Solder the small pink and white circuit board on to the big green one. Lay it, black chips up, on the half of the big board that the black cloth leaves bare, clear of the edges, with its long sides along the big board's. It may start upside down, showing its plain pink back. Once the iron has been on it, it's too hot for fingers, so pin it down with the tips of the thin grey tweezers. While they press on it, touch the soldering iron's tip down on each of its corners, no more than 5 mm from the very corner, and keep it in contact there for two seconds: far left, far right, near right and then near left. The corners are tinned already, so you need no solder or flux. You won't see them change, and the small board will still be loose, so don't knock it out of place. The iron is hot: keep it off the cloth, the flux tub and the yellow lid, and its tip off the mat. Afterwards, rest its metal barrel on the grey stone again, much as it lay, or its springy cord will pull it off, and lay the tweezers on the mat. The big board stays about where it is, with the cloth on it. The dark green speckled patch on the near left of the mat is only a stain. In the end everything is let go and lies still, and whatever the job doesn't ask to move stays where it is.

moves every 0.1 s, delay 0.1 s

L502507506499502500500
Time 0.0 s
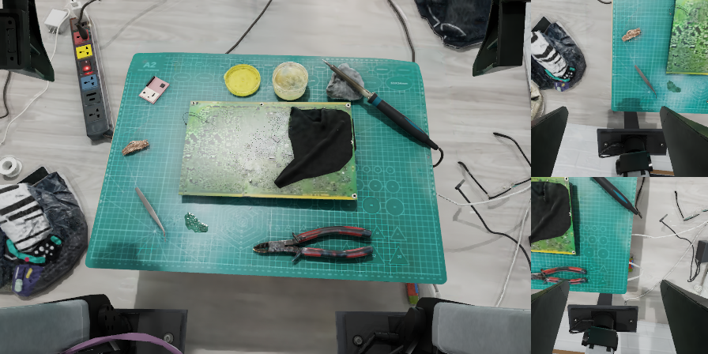C568 R567581315498588548600502502087 L430583316500589545600502497087

L504515512497504501500
L507532526494508502495
L511545537491512503495
L513556544489515503494
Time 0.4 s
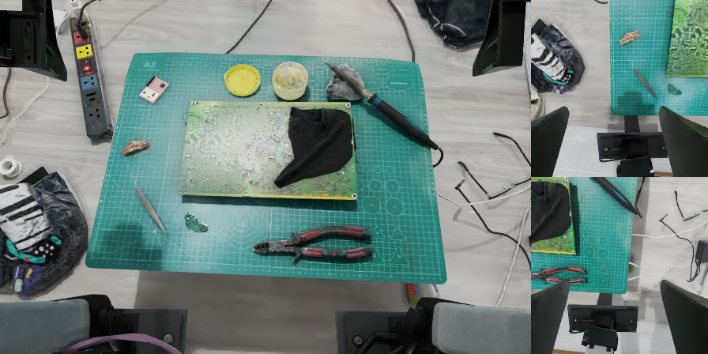C568 R567581315498588548600502502087 L432589321502591541600501492084

L513559546488516504500
L513559546488517504494
L514559547489518505495
L513557549490519505493
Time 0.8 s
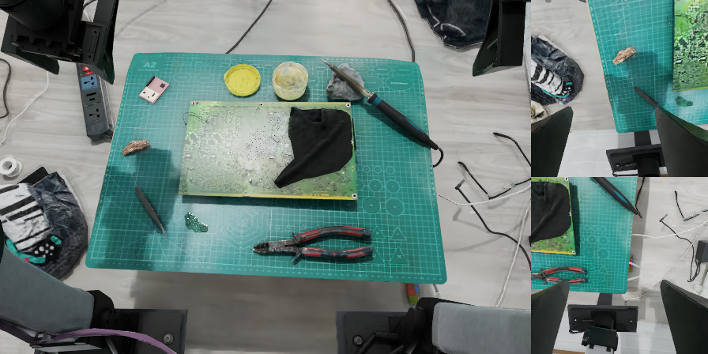C568 R567581315498588548600502502087 L437611336506597525597500477077

L513552554493520504500
L512546555495520504495
L512545554496519503500
L510533543497516503500
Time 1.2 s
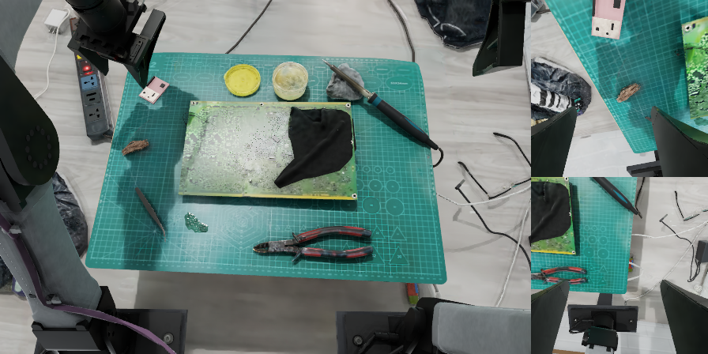C568 R567581315498588548600502502087 L442633351506599509591498459069

L508523532499513502500
L504507521502508501500
L502497514504505501500
L502493509503504501500
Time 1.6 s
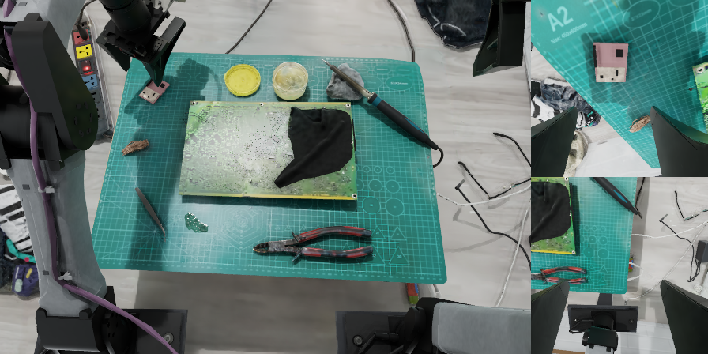C568 R567581315498588548600502502087 L444643360506600504586497450069

L502494508503503501500
L502495508503503501500
L502496507502502501500
L502497505
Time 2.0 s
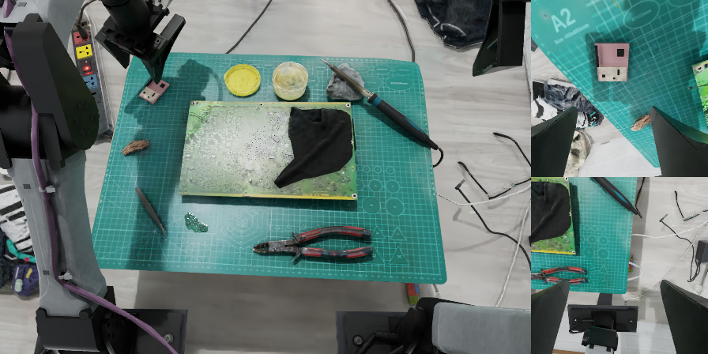C568 R567581315498588548600502502087 L445642360506600505586497448069

L501499503
hold
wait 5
L500504501499500500500
L500510501498500501500
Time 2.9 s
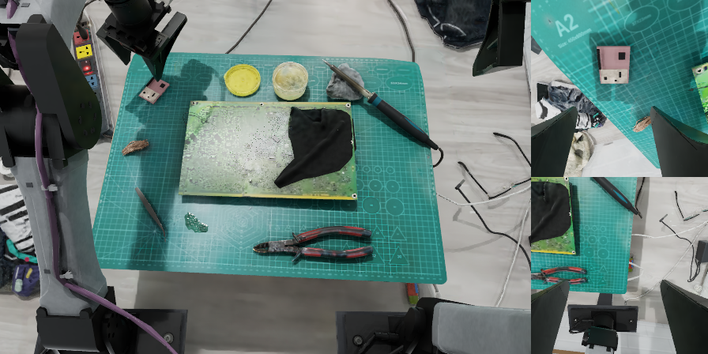C568 R567581315498588548600502502087 L445641361505600506585498447069

L500521502495500503495
L500530501493500505495
L501532502493500505500
L500530501494499504500
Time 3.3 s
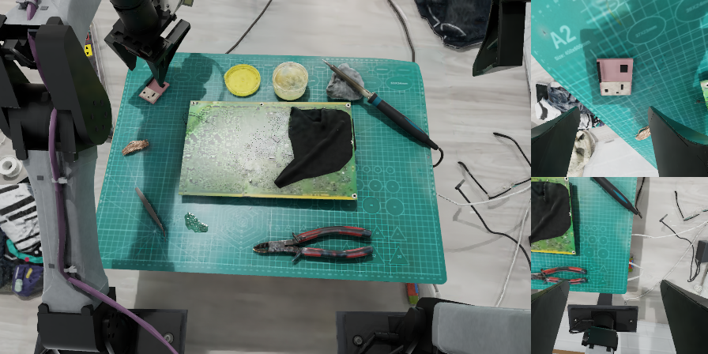C568 R567581315498588548600502502087 L445648362502600500585498447064

L499520501497498503500
L498514501
L499510500
L500512500
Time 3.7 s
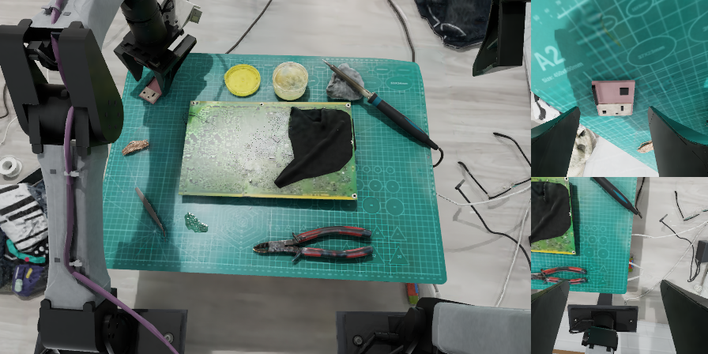C568 R567581315498588548600502502087 L445655363500600496584498446064

L500513495
L500512494497498500500
L500510494497499500500
L500508494
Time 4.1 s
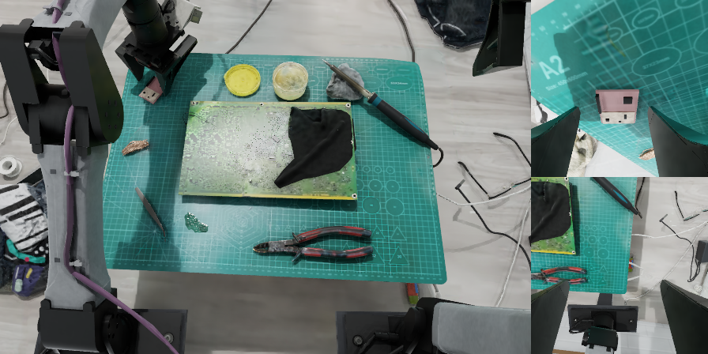C568 R567581315498588548600502502087 L445657363499600498584499446064

L500508495
L500507495
L500507495
L500507495
L500505496
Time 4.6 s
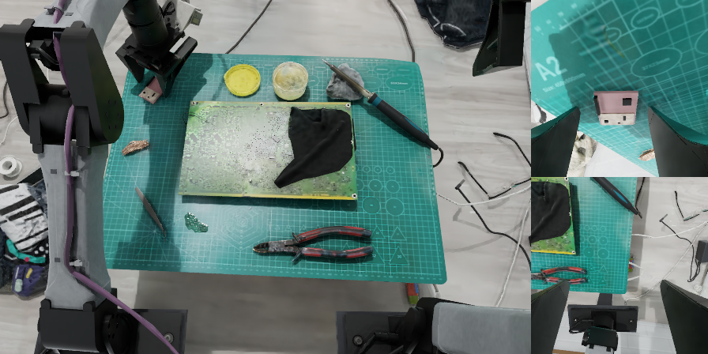C568 R567581315498588548600502502087 L445658363499600496584499446064

L500503498
L500503498
L499502498
L500502498
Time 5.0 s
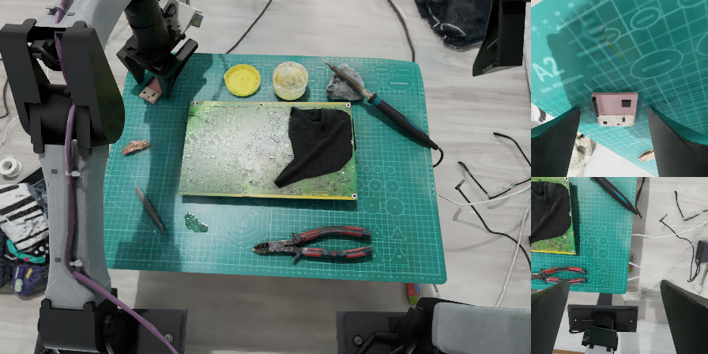C568 R567581315498588548600502502087 L445658362498600496584500447064

L500502498
L499502498
L499502498
L500502498
L500502498
L500502498
L500502498499499499494
L500502498499499499494
L500502498499499499484
L500502498499500499487
L500500498500500499479
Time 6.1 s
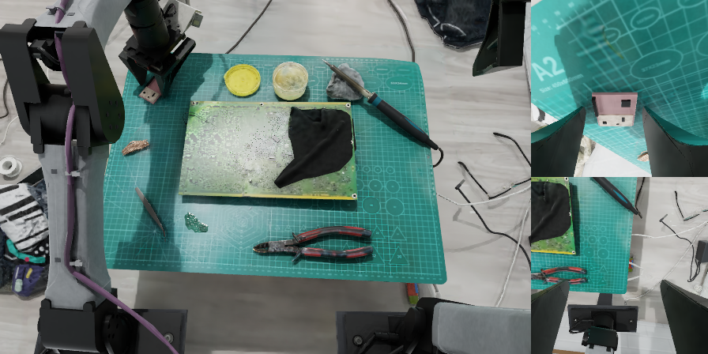C568 R567581315498588548600502502087 L445658362498600496585499447050

L500500499500500499486
L500500499499500500484
L500500499499500500488
L500499499500500500488
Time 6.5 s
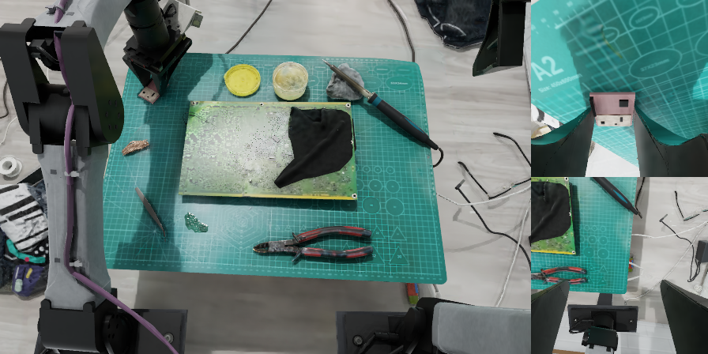C568 R567581315498588548600502502087 L445658362498600496585499447036

L499499499500500500488
L502490496
L504481493
L511468486500503500490
L519454481501506500490
L531450474504517499490
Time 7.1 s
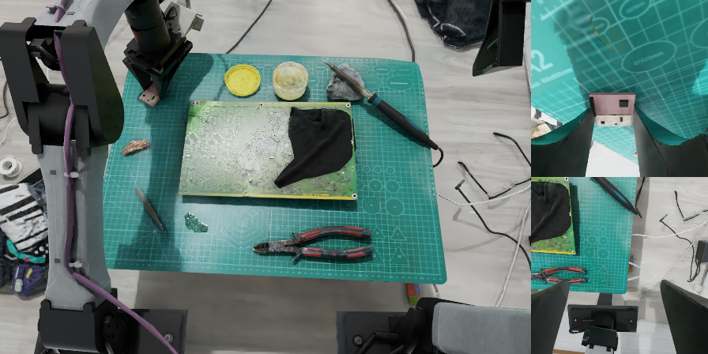C568 R567581315498588548600502502087 L446658359498600492584497446036

L539448472508526498490
L545454466509537497490
L548462462509544496490
L548469458507547496490
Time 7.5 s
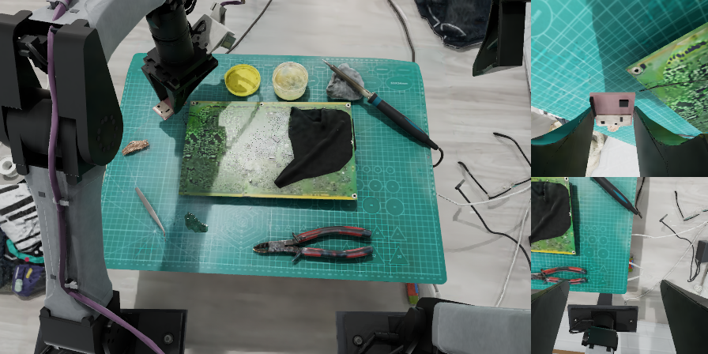C568 R567581315498588548600502502087 L459649346497600492568497426036

L548472457506549496490
L547473460507548496490
L547474463507546495490
L537476473506537495490
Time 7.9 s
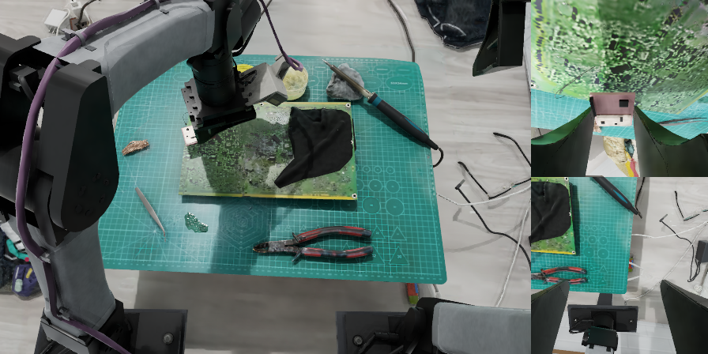C568 R567581315498588548600502502087 L476646329495600495524497403036

L528478482506528495490
L516481494505517495490
L508482500504509495490
L506482503504505495490
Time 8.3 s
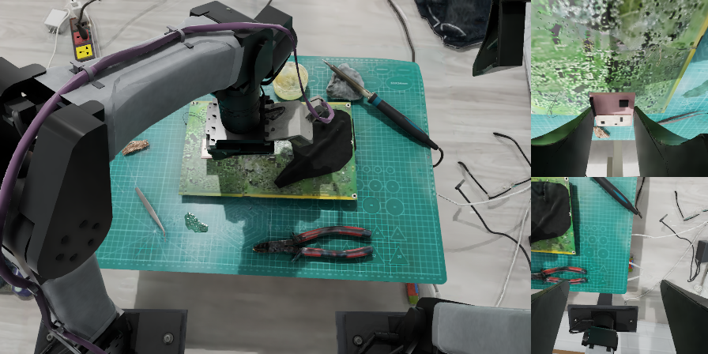C568 R567581315498588548600502502087 L483644321495600497498497400036

L506482503504504495490
L506482503504503495490
L506482503504503495490
L505484502504502496490
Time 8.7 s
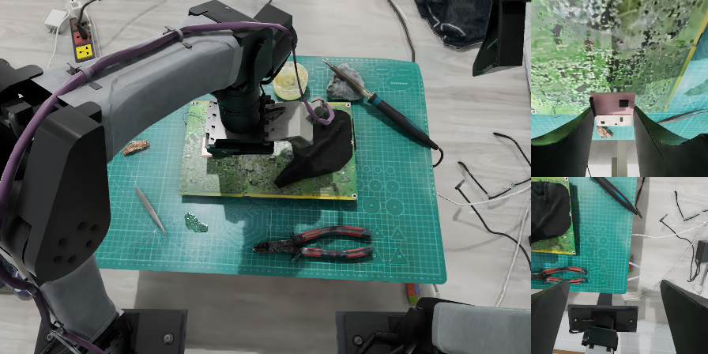C568 R567581315498588548600502502087 L484643321497600498495498400036

L504489502503501497490
L503495501
L502498501
L502499501
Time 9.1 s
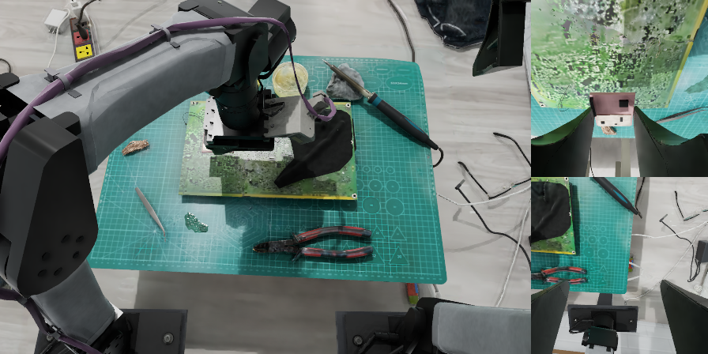C568 R567581315498588548600502502087 L485640322499600501494501400036

L501499501
hold
hold
L501499502
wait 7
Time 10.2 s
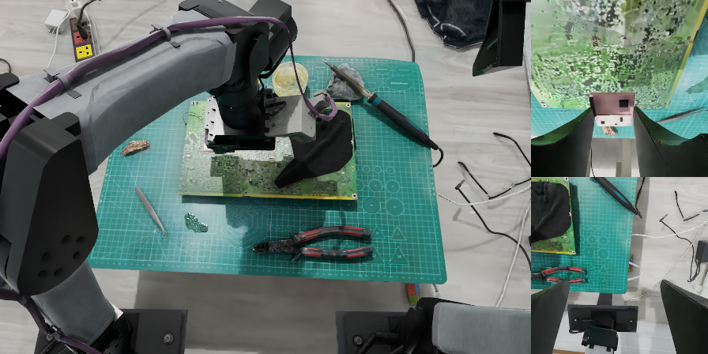C568 R567581315498588548600502502087 L485640322500600501494501400036

hold
L500505500
L501509501
L501518501
L500527499499501501490
L497531494496501502490
L494532489494501504490
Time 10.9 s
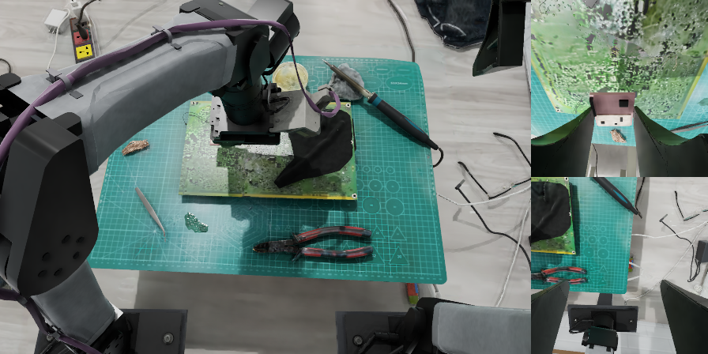C568 R567581315498588548600502502087 L487641325504600507494507400036

L494529489494501504490
L494529489493501504490
L493528489493500505490
L493527490494500504490
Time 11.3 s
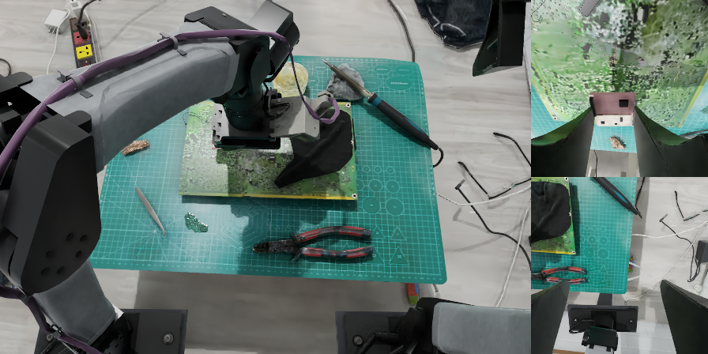C568 R567581315498588548600502502087 L488644325504600507494507400036

L493525489494500504490
L492522488494500504490
L492521489494500504514
L492521489494500504500
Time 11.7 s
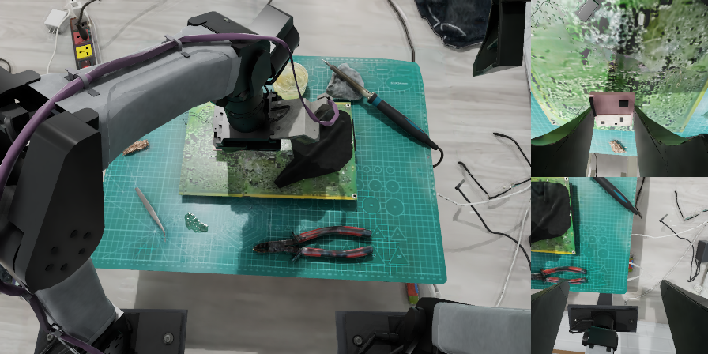C568 R567581315498588548600502502087 L488646325504600507494507400037

L493520489494500504500
L492520489494500504489
L494516491495500504489
L496509495497500502494
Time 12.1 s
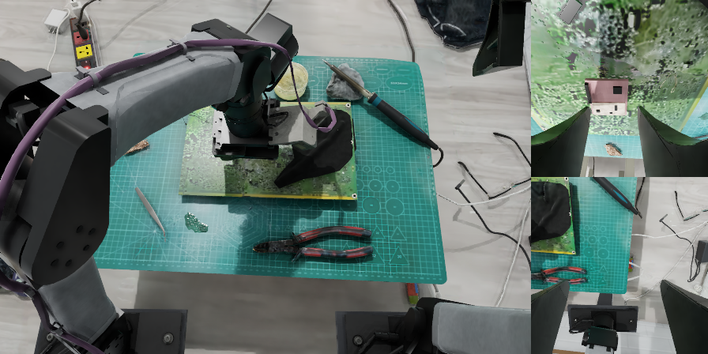C568 R567581315498588548600502502087 L487649324501600503494504400041

L499503498
hold
hold
L500500500500500500515
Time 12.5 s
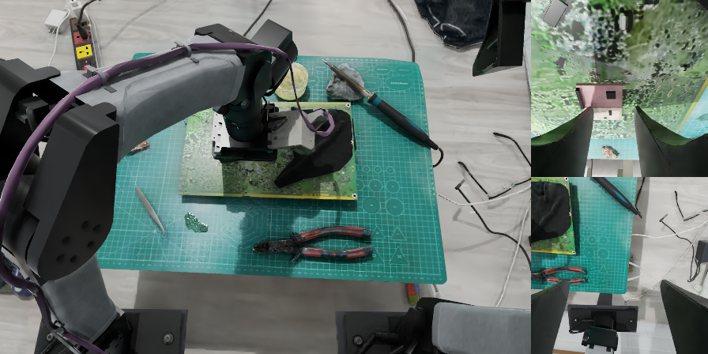C568 R567581315498588548600502502087 L486651323500600502494502400038

L500501500500500500515
L499501500500500500509
L500500500
hold
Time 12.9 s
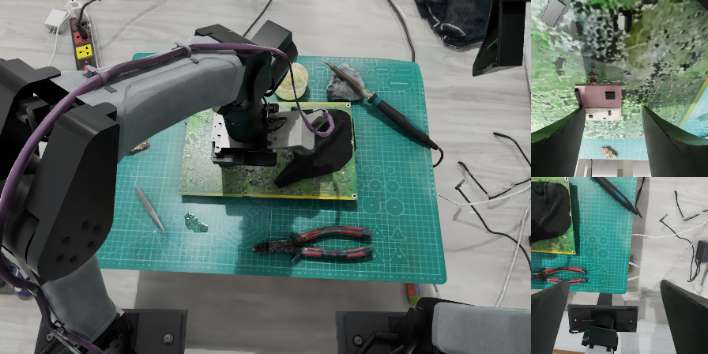C568 R567581315498588548600502502087 L486651323500600502494502400053

hold
L500499500500500500509
L500498500500500500509
L500493500500500500506
L499488500
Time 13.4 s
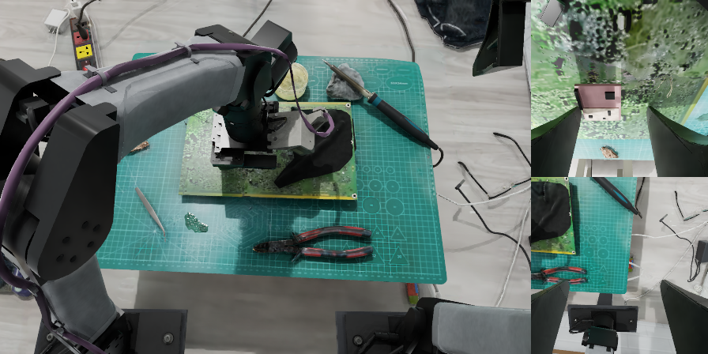C568 R567581315498588548600502502087 L486651323500600502494502400062

L498478500500497500500
L498467501502494499500
L494465501504481497500
L488467499505469497500
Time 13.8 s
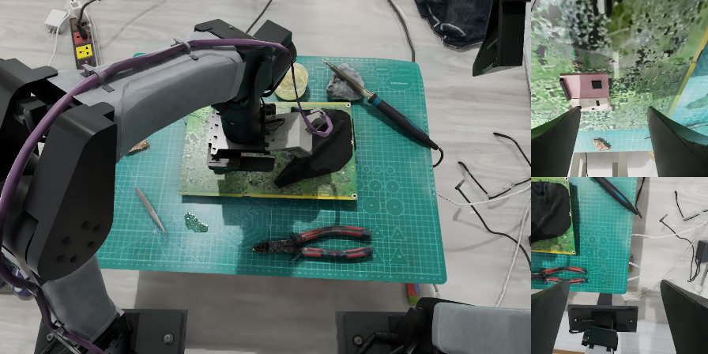C568 R567581315498588548600502502087 L484649320497600497496497400063

R499508504501496502500 L480472494504456497495
R498516508502492503500 L474478490504446497495
R494536516505482508490 L470484484502441498495
R490549521509473511490 L469489479500438499500
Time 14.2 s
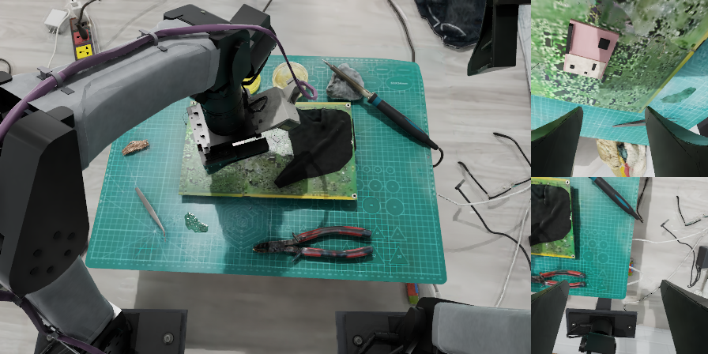C568 R567585318494587550600503506085 L477644317498600497536498407058

R485560524513465514486 L470491478500438499500
R481565527517460516491 L471492478500437499500
R478566527522458516487 L472491479501437499494
R476566528526458516491 L473491481501437500494
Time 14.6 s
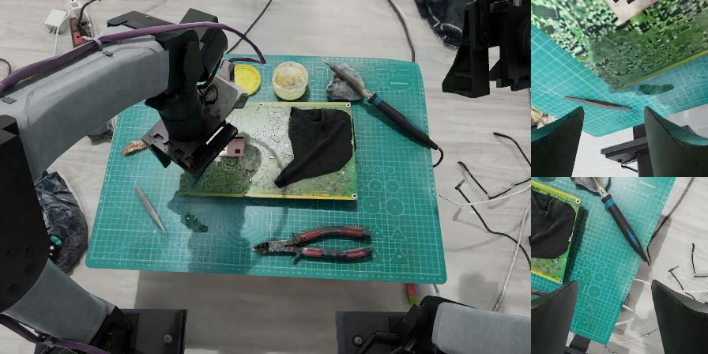C568 R566606328470577557593510535068 L464644310498600493583498445055

R475568526526461516488 L474492482501438500494
R476567523527464516492 L474493482501438500500
R479558514522472513494 L474494482501440501500
R481551506517479511500 L475494483501442501500
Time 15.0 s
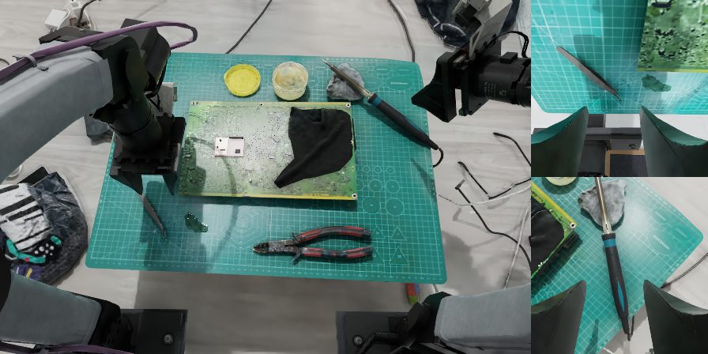C568 R563630340441555559573505568054 L454644302500600491600500504048

R486533500510487508500 L482494488502454501500
R490523496505492506500 L487494492502464501500
R494510495503496504500 L493494496502478501500
R496505495502497504500 L496495498502487500500
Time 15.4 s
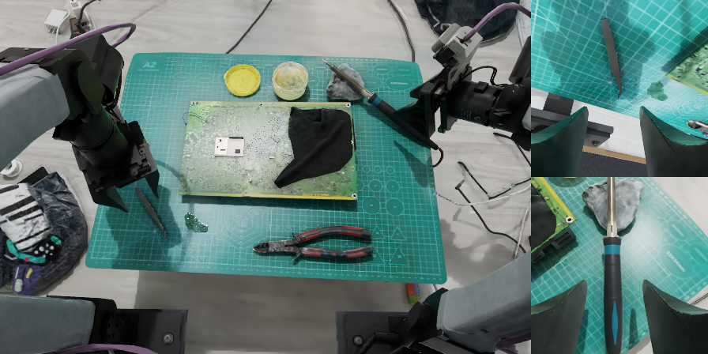C568 R560642341431545557564501577053 L448643297502600492588502547048

R497503495500498504500 L497495499502493500500
R497503496500498503500 L497494499502496500500
R497504496500499503500 L497494499502497500500
R497503496500499503500 L497494499502497501500
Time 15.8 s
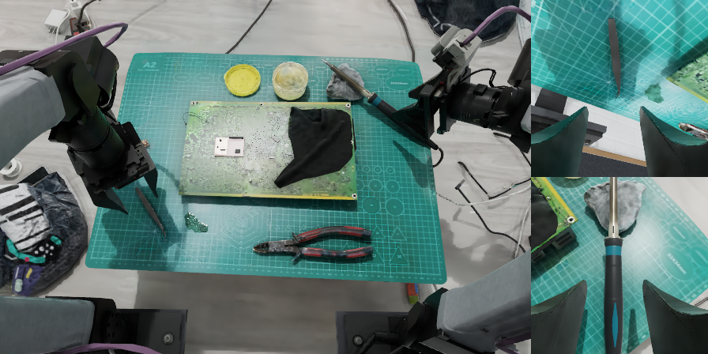C568 R559642341430544557563500578053 L447643297503600492585502553048

R498503496 L498495500502498501500
R499502497 L498497500
L498499499
hold
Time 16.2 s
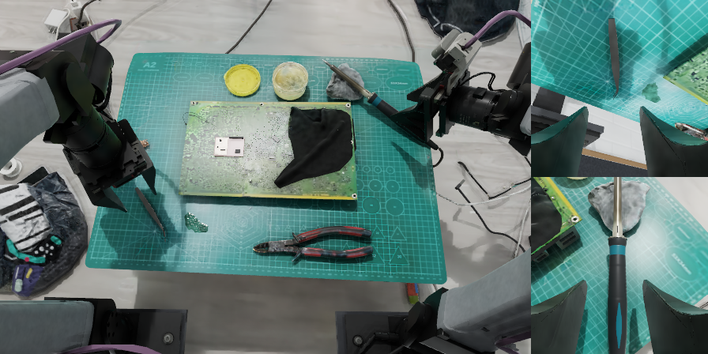C568 R559643340429543556563502578053 L447642297503600494584500554048

hold
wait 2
L501505499498500498495
L501509499496500497495
L503520498491500494495
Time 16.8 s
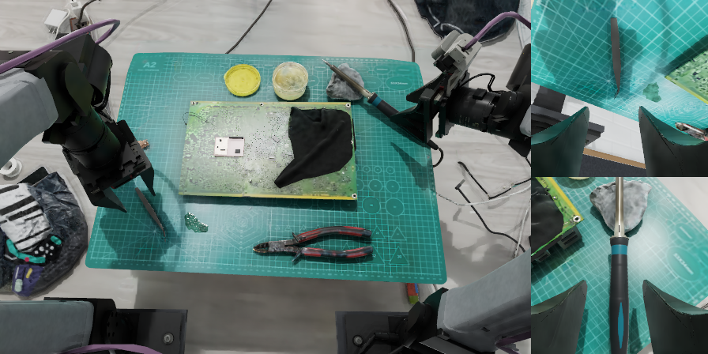C568 R559643340429542556562502578053 L447642297503600494583501555045

L504528497487501491500
L505526497488501492500
L505522498491502492500
L505520500494502493500
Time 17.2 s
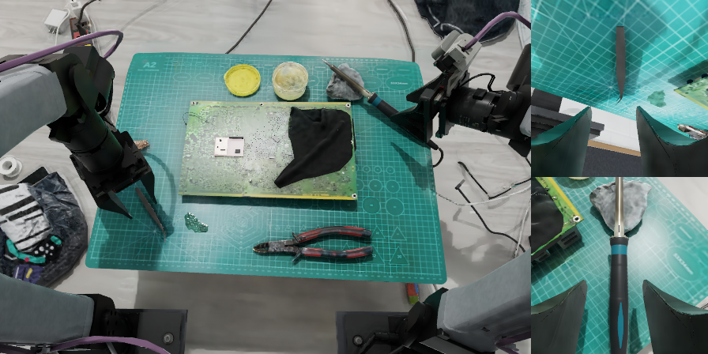C568 R559643340429542556562502578053 L447648295509598482582503557042

L504519500494502494500
L504518498496502495500
L503516499497502497500
L503514499498502497500
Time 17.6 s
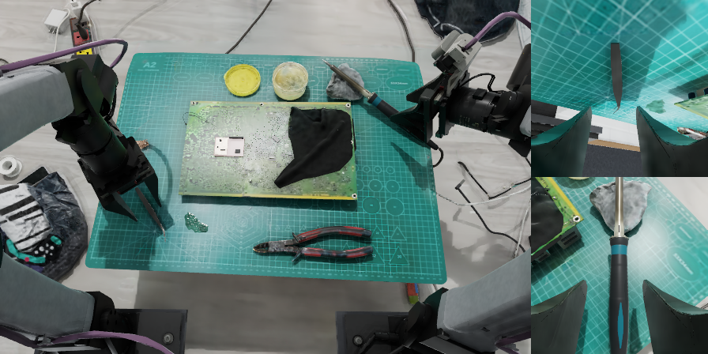C568 R559643340429542556562502578053 L448653295513597478583502556042

L502514499498502498500
L502514499498502498500
L502514499498502498500
L502512499498501498500
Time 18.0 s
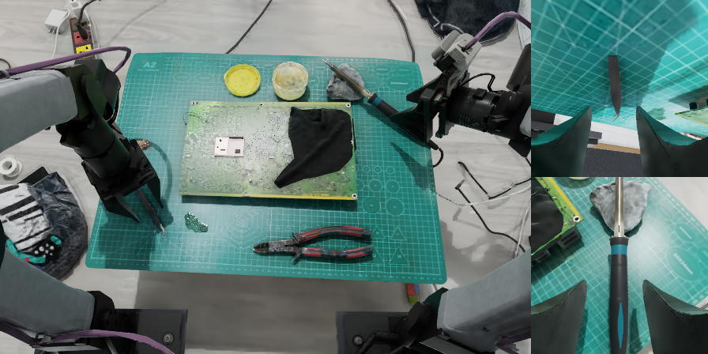C568 R559643340429542556562502578053 L448656295513597479583501556042

L502511498498501498500
L502509499498501498500
L502508499498501498500
L502507499498501499500
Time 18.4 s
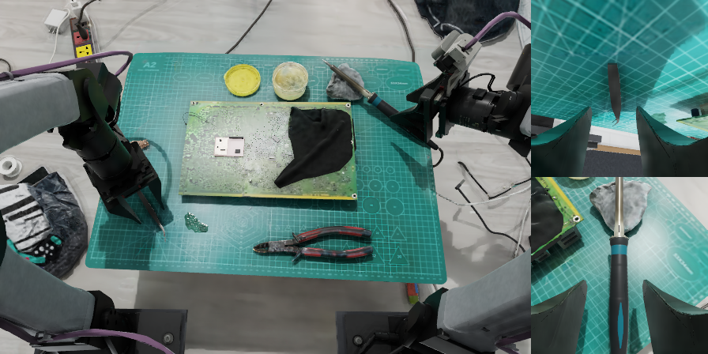C568 R559643340429542556562502578053 L448657295514597478583501556042

L502507499
L501507499
L501507499
L501505499
L501503499
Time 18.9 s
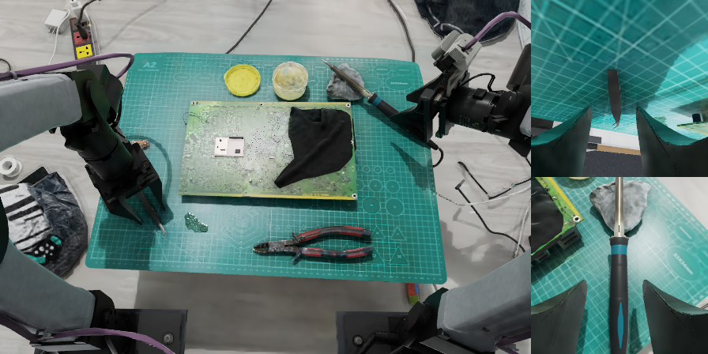C568 R559643340429542556562502578053 L448658295514596477583502556042

hold
hold
hold
R501505500 L501501500499501500494
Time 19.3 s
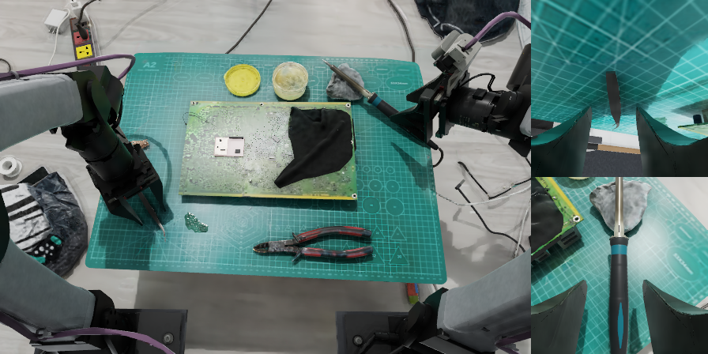C568 R559643340429542556562502578053 L448658295514596477583501556041

R503509500 L500501500499500500494
R503517499 L499500500500500500484
R504521498 L498500500500501501487
R502519498 L498500500500501501479
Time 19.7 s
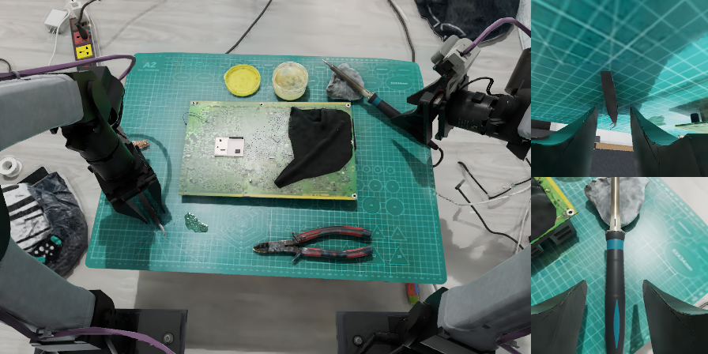C568 R560646340429542556563501578053 L449659295516596477583499556027

R500515498 L498499500500501502486
R499507500 L497499500500501502489
R499504499 L497499501
R499501500500499500486 L497500501500500502493
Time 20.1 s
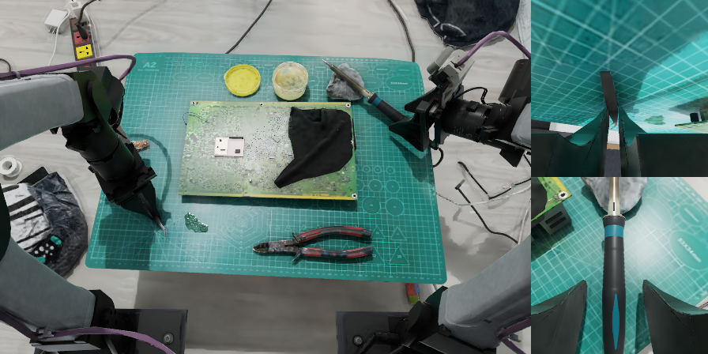C568 R560651340429543556563502578053 L449659295517596476583499556008

R499500500500500500486 L497500502501500502493
R499499500500500501477 L497498502501500502493
R499499500500500501484 L497497501
R499499500500500501477 L497487502
